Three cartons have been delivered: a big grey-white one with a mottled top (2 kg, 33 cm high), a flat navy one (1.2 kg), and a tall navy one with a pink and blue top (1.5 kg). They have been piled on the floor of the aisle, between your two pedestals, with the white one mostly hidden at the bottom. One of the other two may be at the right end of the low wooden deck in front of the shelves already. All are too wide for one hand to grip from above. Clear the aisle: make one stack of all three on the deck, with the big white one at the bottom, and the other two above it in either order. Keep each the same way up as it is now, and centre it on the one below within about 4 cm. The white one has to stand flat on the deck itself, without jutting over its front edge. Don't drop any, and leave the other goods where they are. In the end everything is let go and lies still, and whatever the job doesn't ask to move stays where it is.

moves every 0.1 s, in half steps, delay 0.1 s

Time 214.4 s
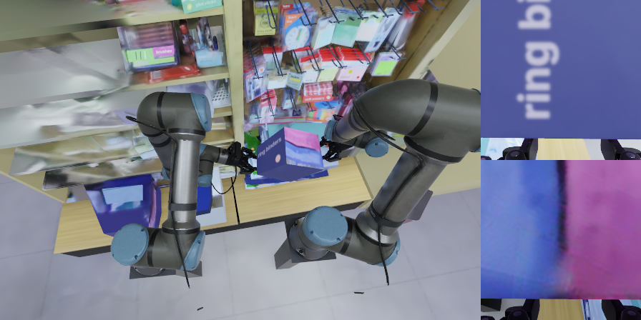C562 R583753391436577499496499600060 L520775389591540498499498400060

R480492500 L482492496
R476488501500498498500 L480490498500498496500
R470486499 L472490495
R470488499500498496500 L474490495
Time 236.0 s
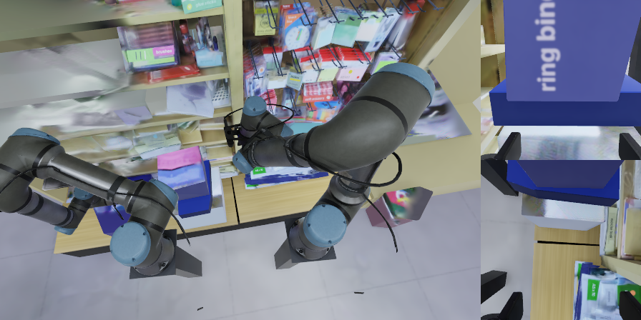C562 R497739383482598496478500598087 L387795361598512517517500401087

R506498501 L496498500
R506500501 L496498500
R506500501 L496498500
R506500499
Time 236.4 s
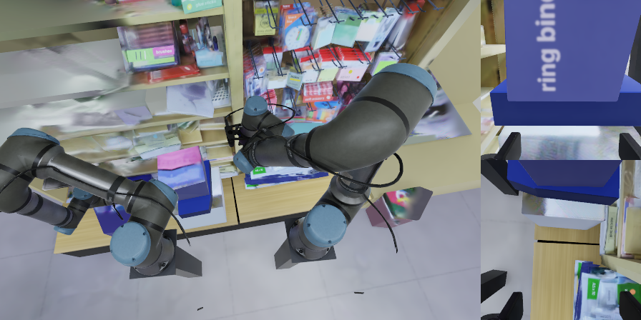C562 R498739383482598496478500598087 L386794361598513517517500401087

R504498498
hold
hold
hold
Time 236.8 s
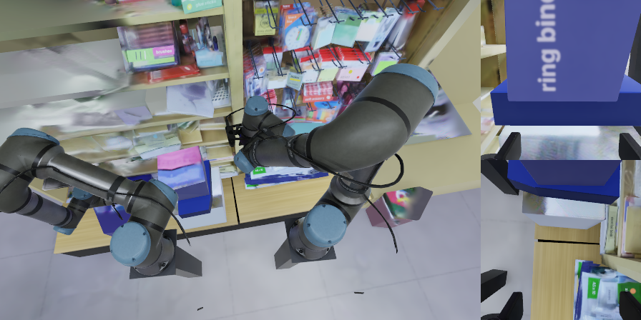C562 R499738383482598496478500598087 L386794361598513517517500401087

hold
hold
hold
hold
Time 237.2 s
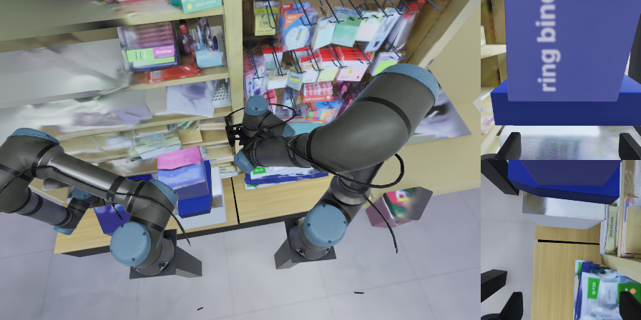C562 R499738383482598496478500597087 L386794361598513517517500401087

hold
hold
hold
hold
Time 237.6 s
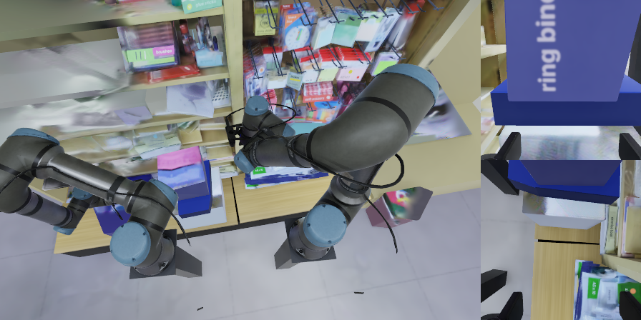C562 R499738383482598496478500597087 L386794361598513517517500401087

hold
hold
hold
hold
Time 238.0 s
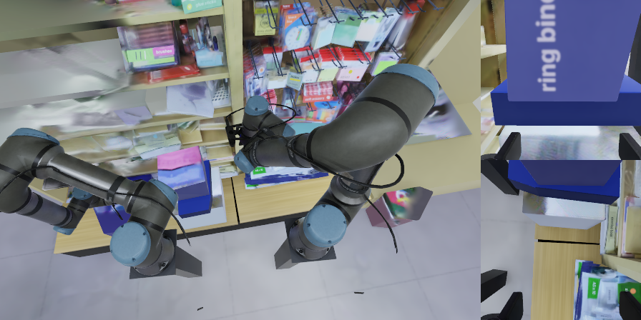C562 R499738383482598496478500597087 L386794361598513517517500401087

done
